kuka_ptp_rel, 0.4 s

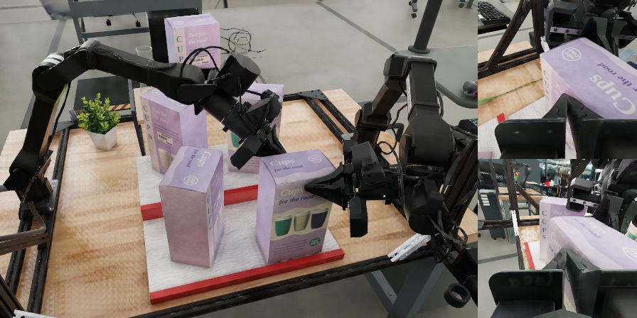R joints 65 127 107 -63 77 76, -320 -109 221, 41 88 -22, 91 -40 11, 0. L joints -17 120 101 -16 18 6, -220 -95 217, -52 -66 -54, -82 57 9, 0. Camera -753 153 671, 76 -22 -62, -27 -96 1

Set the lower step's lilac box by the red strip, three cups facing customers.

R: PTP_REL {A1 0.14, A2 -0.19, A3 -0.38, A4 0.83, A5 -0.18, A6 -0.51}
L: PTP_REL {A1 0.24, A2 -0.12, A3 -0.05, A4 -0.13, A5 -0.68, A6 0.38}
